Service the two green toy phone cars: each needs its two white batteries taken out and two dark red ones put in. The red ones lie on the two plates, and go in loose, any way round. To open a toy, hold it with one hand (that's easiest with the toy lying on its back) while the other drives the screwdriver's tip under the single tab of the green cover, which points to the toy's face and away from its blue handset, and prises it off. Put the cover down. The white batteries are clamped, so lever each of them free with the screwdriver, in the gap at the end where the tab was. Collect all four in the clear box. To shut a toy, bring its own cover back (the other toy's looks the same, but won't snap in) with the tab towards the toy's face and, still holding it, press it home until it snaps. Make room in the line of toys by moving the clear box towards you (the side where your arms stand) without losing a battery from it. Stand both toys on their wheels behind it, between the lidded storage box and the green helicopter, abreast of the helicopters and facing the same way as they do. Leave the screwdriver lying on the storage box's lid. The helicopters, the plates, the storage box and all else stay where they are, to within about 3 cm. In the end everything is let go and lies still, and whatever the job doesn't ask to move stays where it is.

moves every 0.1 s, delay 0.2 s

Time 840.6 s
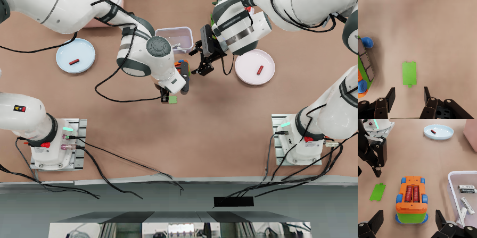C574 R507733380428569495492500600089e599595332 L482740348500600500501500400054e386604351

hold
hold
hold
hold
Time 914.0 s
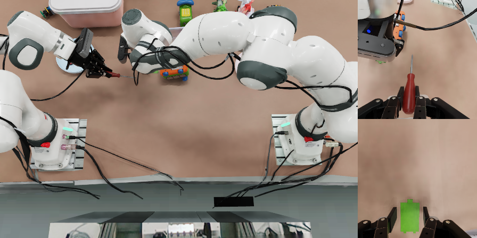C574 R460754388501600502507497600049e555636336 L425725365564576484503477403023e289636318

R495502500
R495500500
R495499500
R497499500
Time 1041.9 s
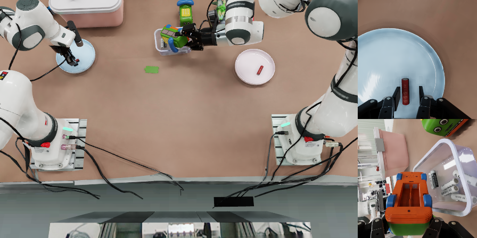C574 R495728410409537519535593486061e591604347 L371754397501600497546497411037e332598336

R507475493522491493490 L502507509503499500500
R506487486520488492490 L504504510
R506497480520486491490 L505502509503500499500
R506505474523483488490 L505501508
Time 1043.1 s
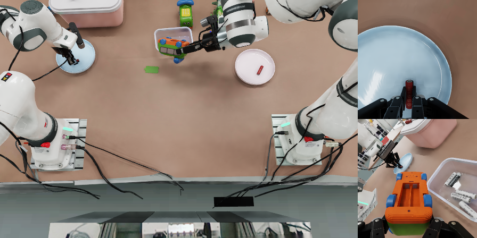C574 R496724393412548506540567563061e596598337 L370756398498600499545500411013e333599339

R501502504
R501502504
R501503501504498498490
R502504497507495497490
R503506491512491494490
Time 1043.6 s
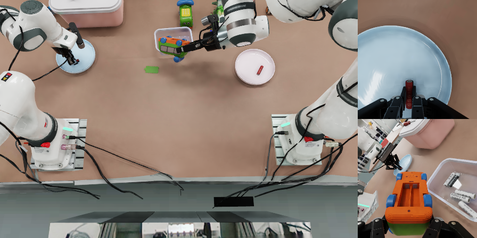C574 R497724393412547506540567562061e596598337 L370756398498600499545500411013e333599339

R504507485516488492490
R504508480519486490490
R503506476520485489490
R504505475521484489490
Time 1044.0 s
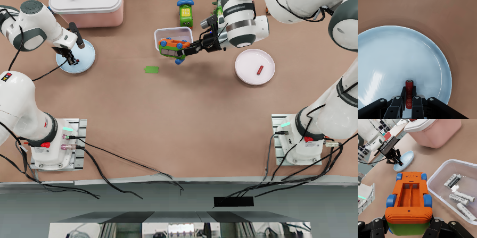C574 R497726391413550504537558573061e596597336 L370756398498600499545500411013e333599339

R504503475521483489490
R505508478522483489490
R505513482522483489490
R505523488521484489490 L500490500
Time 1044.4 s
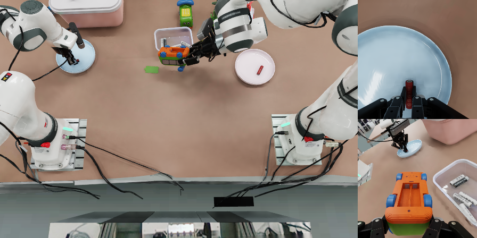C574 R498728384418558502529537588061e596597334 L370756398498600499545500411013e333599339

R503531493520484489490 L500481500
R501535497518486490490 L506469499500501500490
R499538501516488491490 L507462496501502501490
R496535505511493493490 L514468491502504502490
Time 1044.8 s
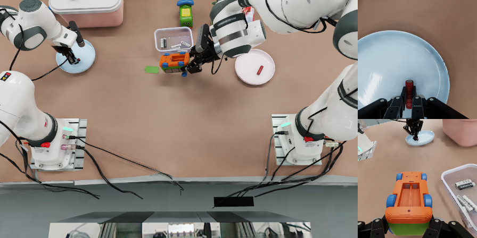C574 R500733380423564502514515598061e594597332 L373754399501600498546498411013e333599337

R494531508508497495490 L521478487502505503490
R493525510505500497490 L540488483501507501490
R493522510503502498490 L555491483501509499490e512497505
R493515510502502498490 L571490484501510497490e513499513
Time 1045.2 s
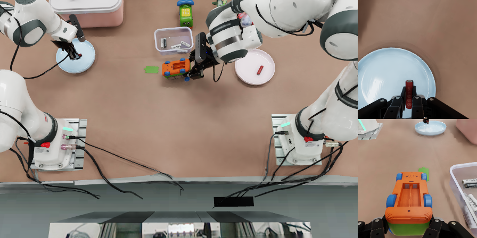C574 R501741378427568500504504600061e590600334 L380744397504600500542498409013e334595329

R493510509502503499490 L583488485502510495490
R493506509502503499490 L593486485502510493490
R493505508502503500490 L596484487503510492490
R494505508501503499528 L596483490503510491490
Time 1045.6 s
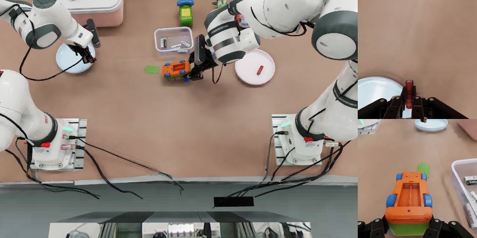C574 R501745379428569501504503600061e587601335 L400743391506600499531497405013e339595332

R494505508501503499528e489505497 L595484492503510491490e530504527
R495506507501502499528e489505496 L594484493503510491490
R496506504501501499521 L594484492502509491490
R498505500500501499509 L595483491502509491490
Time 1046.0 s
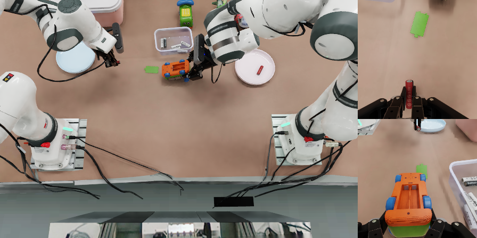C574 R500745380428569503505502600073e586602335 L428740386514599500518498402013e348595339

R500504500 L596483490501509490490
R509495501 L590484491501508491490
R516485501 L584486492500508491490
R528471499 L571488494499506492490
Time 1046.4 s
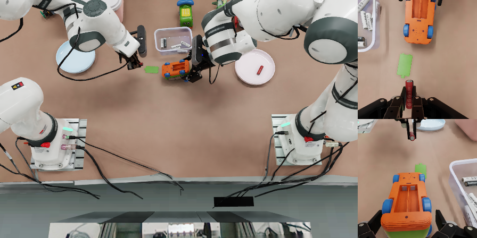C574 R499746380428570503506501600089e584603334 L455736382521598501506500400013e359597347

R539458495 L560489496499505492490
R548453491498496500500 L545492499499503494490
R553452488497493500500 L534493501499502495490
R555463488496487497500 L522494503500501496490
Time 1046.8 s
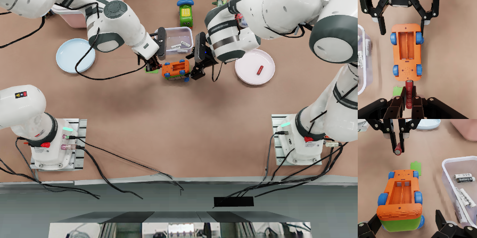C574 R504743383430571506507499600089e588601333 L475734378527596500498500400013e368601352

R555476487495481494500 L514495504
R561488487495475489500 L510495505
R548494487496480491500 L508495505
R555498487497477487500 L509494505
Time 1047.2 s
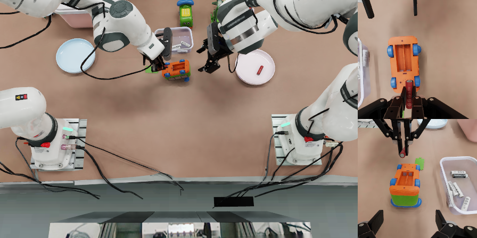C574 R518735384434575496494500600089e600594331 L479733377529596498495500400013e370602355

R566500486499472483460 L509494505
R580501487500468478460 L508495504
R590500490504467477460 L506496502
R595499490507467477464 L504498499
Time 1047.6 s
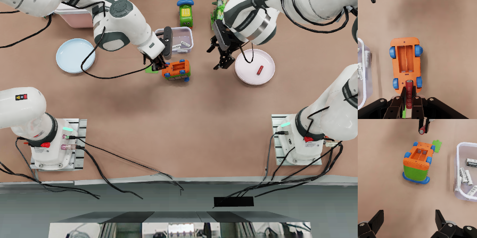C574 R533737385450584481469502595080e606593331 L480733379529596499496501400013e370603355

R597500489510468478480 L502499498
R597500488513469479488 L501499498
R591500488515471483500
R584499489517474487500
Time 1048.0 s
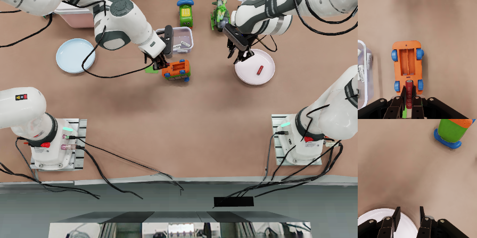C574 R560739388480595478439506579036e613591330 L482732379530595499496500400013e370604356

R570498488516478492500
R559498487515482496500
R543497487512487498500 L498500501
R532497487509490499500 L498500501
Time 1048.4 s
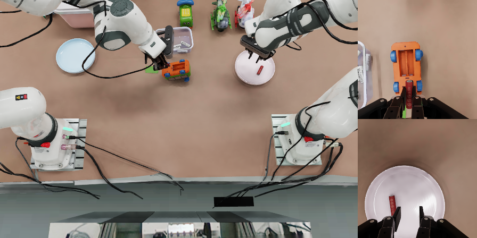C574 R583741390499600491421504561035e622589325 L482732378531595499496500400013e370604356

R520496487506493500500 L498500501
R512496488504495500500 L498500501
R508496489502496500500 L498500501
R507497489502496499500 L498500501
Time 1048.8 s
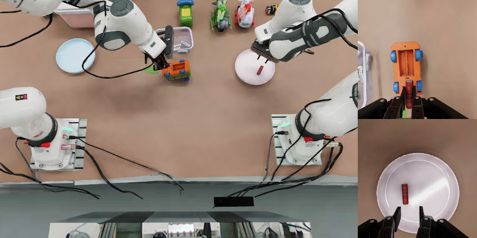C574 R591741390499600499416500555035e628589321 L482732378531595499496500400013e370604356

R507497490501496499500 L498500501
R507497489501496499500
R506497490501497499500
R504496493
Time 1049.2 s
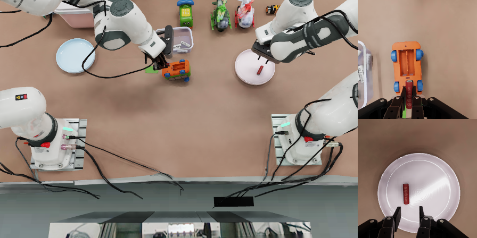C574 R592741389500600500415500553035e629589320 L482732379531595499496500400013e370604356

R502497496
R500498498
hold
hold
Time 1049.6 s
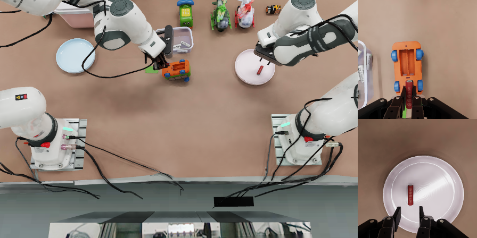C574 R593740387500600501414499551035e631588317 L482732379531595499496500400013e370604356

hold
R501502501
R500502501
R500501502
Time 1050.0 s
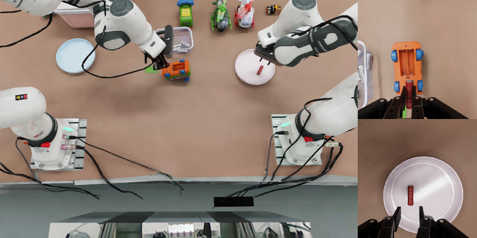C574 R593740386499600501414499551035e631588316 L482732379531595499496500400013e370604356

R500501502
R500501503
R500501503
R500501503
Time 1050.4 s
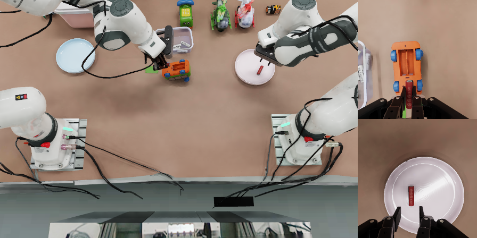C574 R593740386500600501414499552035e631588316 L482732378531595499496500400013e370604356

R500501502
R500502502
R500502501
hold
hold
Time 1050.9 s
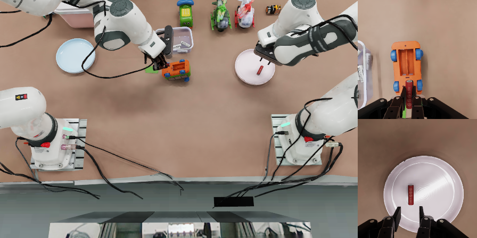C574 R593740387500600501414500552035e631588316 L482732378531595499496500400013e370604356

hold
hold
hold
hold
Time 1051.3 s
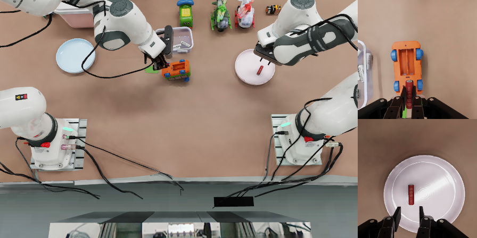C574 R593740387501600500414500552035e630588317 L481732379530595499496500400013e370603356

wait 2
R498507499 L509500499499499497490
R498515499 L517499499499498494490
R498526498 L528500499499497491490
R499535496 L536503498498497488490
R501536495 L536507497497497490490
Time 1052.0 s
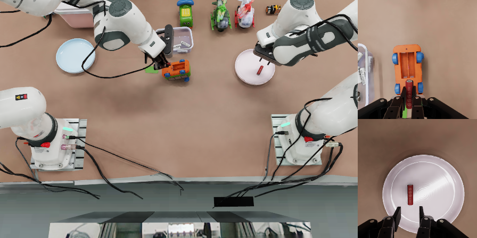C574 R593741387501600501414500551035e629589319 L484731379534594500497501400013e370603356

R501533495 L534510497497497491490
R502526496 L528513499496498494490
R502520499 L523516500496498496490
R502515501 L519518500496499498490
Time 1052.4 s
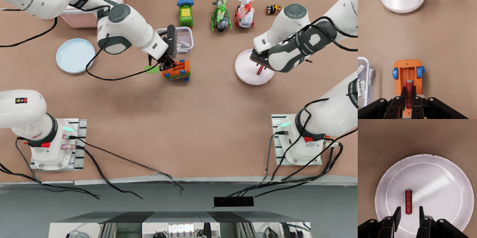C574 R592750386501600501414501551035e621590327 L491731378543590502499503400013e374604356

R502513502 L516519500496499499490
R502509503 L514517500495499499490
R502506502 L512514499495499499490
R502503502 L511512500496499499490
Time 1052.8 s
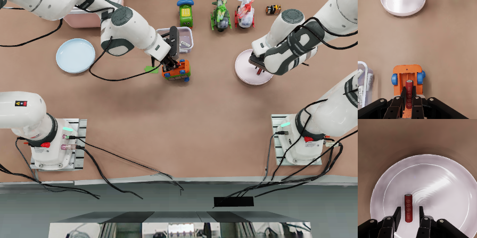C574 R592755386501600500414501552035e616591332 L494733378545589503499503400013e378606357

R501501501 L510512500496499499490
L510512500496499500514
L510512499496499500511
L509511498496499500511
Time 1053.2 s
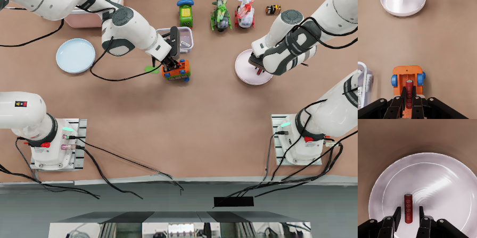C574 R593756386501600500414501552035e615592334 L494733379545589502499503400013e378607358

L506510497497499500500
R501501499 L502508498
R501501499 L500504499
R501501499
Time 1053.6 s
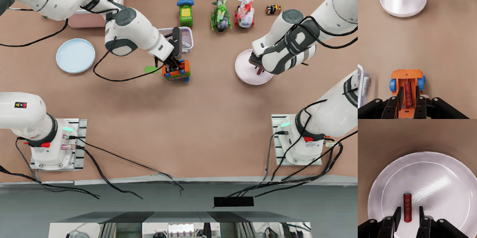C574 R592756386500600501414500551035e614592334 L497735378546589500500500400024e379609361

L496500499
L496500499
L496500499
L496500499
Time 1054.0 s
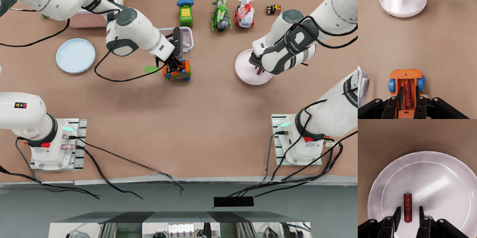C574 R593756386500600501414500551035e614592334 L498736379546589499501499400024e380610362

L496500499
L496500499
R500500499500500501464 L496500499
R500500499500500501464 L496500499
R500500499500500500465 L496500499
R500500499500500500482 L497500499
R500499499500500500487 L497500499
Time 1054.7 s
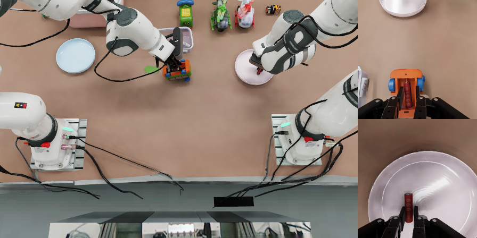C574 R593756386500600501414500552016e614592334 L498736378546589500501499400024e380610362

R500499499500500500487 L498499500
R500499500500500500487
R500499500 L500498501
R500499500 L500498502
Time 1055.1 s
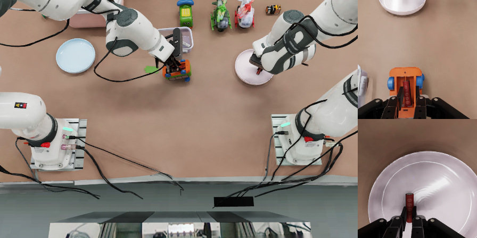C574 R593756386500600501414500551013e614592334 L497736378545589500500499400024e380610361

R500499500 L501498502
R500499500 L501497502
L498489502
L494481502
L484472503500500500530
L475467504499501502530
